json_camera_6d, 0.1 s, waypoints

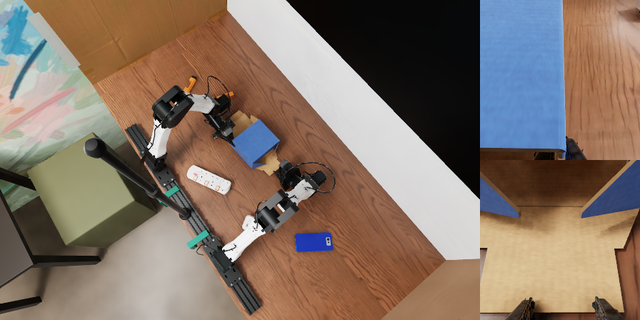R 177 48 1388, -55 -47 69, 76 -63 17, 30. L -29 -74 1363, 61 79 11, -76 62 -20, 2. Camera 1349, 1 -31 -95
{"right": {"position": [0.177, 0.048, 1.388], "rotation": [-0.355, -0.614, -0.705, 0.757, -0.631, 0.168], "gripper": 0.030}, "left": {"position": [-0.029, -0.074, 1.363], "rotation": [0.227, -0.041, -0.973, -0.760, 0.617, -0.203], "gripper": 0.002}}

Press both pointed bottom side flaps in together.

{"right": {"position": [0.162, 0.039, 1.375], "rotation": [-0.320, -0.639, -0.700, 0.762, -0.612, 0.211], "gripper": 0.030}, "left": {"position": [-0.031, -0.069, 1.363], "rotation": [0.238, -0.045, -0.970, -0.770, 0.600, -0.217], "gripper": 0.000}}
